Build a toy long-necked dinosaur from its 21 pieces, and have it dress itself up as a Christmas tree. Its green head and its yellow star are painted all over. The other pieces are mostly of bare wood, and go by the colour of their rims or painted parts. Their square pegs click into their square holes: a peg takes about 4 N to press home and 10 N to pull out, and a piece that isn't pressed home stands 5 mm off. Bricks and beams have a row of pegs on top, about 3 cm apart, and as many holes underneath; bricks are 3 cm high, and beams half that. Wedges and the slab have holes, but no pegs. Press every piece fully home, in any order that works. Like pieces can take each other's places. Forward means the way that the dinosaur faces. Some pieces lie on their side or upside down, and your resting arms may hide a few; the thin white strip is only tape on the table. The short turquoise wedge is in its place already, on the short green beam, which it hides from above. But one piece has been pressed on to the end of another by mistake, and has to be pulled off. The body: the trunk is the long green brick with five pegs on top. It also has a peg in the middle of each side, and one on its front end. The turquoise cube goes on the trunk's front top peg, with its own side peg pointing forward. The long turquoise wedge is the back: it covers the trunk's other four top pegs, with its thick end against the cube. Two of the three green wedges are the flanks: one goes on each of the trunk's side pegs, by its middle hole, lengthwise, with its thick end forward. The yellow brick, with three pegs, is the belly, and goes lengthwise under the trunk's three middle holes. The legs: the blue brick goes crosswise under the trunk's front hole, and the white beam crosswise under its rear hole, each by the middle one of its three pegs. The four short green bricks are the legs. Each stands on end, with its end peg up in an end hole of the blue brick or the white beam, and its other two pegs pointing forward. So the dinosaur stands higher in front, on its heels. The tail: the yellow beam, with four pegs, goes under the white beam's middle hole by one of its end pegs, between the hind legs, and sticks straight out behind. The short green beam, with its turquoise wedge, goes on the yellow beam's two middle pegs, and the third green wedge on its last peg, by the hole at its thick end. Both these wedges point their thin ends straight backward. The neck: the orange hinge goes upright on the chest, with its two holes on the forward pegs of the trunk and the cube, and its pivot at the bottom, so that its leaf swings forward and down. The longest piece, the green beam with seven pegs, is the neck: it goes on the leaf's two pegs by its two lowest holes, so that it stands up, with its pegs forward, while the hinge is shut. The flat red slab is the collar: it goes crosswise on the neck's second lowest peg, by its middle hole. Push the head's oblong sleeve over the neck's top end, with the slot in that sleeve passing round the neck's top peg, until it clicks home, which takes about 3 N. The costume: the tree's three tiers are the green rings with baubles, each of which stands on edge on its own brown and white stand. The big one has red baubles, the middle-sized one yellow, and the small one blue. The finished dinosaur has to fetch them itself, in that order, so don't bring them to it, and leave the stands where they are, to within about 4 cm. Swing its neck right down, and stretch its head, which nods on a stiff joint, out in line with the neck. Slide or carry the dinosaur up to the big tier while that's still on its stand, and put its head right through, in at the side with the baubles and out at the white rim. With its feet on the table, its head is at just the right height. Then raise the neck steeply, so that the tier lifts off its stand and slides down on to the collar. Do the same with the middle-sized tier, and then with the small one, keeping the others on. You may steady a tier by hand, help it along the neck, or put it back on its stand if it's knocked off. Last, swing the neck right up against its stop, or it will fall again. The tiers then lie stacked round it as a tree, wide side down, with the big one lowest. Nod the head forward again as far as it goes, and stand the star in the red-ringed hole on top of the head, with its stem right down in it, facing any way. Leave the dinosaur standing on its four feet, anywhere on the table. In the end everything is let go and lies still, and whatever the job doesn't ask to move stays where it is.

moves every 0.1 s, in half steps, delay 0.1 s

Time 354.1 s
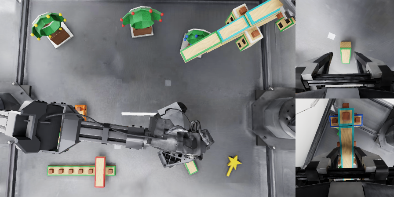C585 R578609316536592517545499411031 L531669223507597479590503544052

L514482489496498493500
L516480488496498493500
L516480488496500493500
L516478490496498493500
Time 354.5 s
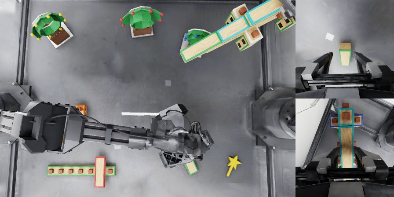C585 R578609315536592517545499411031 L532672223507597478590503544052

L512476491496498493500
L512470491498498492500
L511468494498498492500
L509468494498500492500
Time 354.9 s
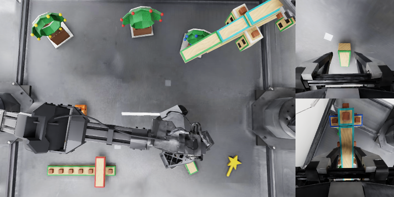C585 R578609315536592517545499411031 L533674222507597478590503544052

L509466496498500492500
L510466498498500492500
L506466499499500494500
L508468498499500494500
L505468497
L506472499
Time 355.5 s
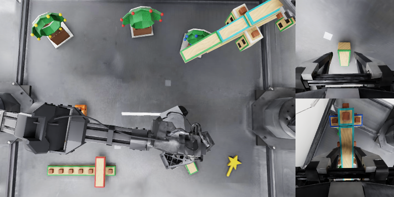C585 R578609315536592517545499411031 L533673221509597478590502544052

L506476499
L502492500
hold
hold
